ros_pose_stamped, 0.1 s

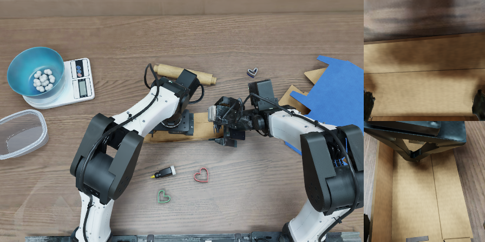R 338 -66 47, 14 74 -65, 98 -4 17, 91. L 332 63 19, -1 8 -100, -5 -100 -8, 81. Camera 26 22 900, 36 0 -93, -2 -100 -1
right_pose: {position: {x: 0.3381, y: -0.0665, z: 0.0467}, orientation: {x: -0.629, y: -0.656, z: -0.349, w: 0.227}}
right_gripper: {position: 0.0909}
left_pose: {position: {x: 0.3325, y: 0.0633, z: 0.0189}, orientation: {x: -0.999, y: 0.025, z: 0.004, w: 0.039}}
left_gripper: {position: 0.0810}

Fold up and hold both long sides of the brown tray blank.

right_pose: {position: {x: 0.3452, y: -0.0679, z: 0.0438}, orientation: {x: -0.609, y: -0.675, z: -0.337, w: 0.244}}
right_gripper: {position: 0.0912}
left_pose: {position: {x: 0.3191, y: 0.0666, z: 0.0065}, orientation: {x: -0.998, y: 0.030, z: 0.026, w: 0.052}}
left_gripper: {position: 0.0804}
